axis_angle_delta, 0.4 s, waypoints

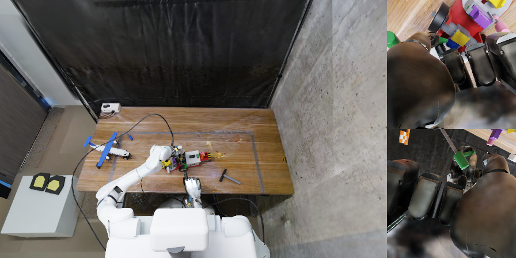R 358 -7 150, 81 25 -53, -58 16 -80, 37, tips -30 -137 240, -28 -184 241, -7 -144 142, 13 -146 138, 32 -150 128. L 449 13 128, -38 -15 -91, 92 -10 -37, 0, tips -23 168 221, -31 179 230, -12 152 144, 5 158 133, 24 162 123. Camera -106 -29 1373, 55 -2 -83, -2 -100 2

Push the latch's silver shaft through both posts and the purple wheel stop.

right position: 2.9 -0.4 1.4; rotation: 0.00 1.00 0.00 1.1; gripper: 2.8; thumb: 0.2 -0.4 -0.1; index: 0.1 0.4 -0.1; ring: 0.0 0.0 0.0; little: 0.0 0.0 0.0
left position: 0.0 0.0 0.0; rotation: 0.80 -0.02 0.60 0.1; thumb: 0.0 0.0 0.0; index: 0.0 0.0 0.0; middle: 0.0 0.0 0.0
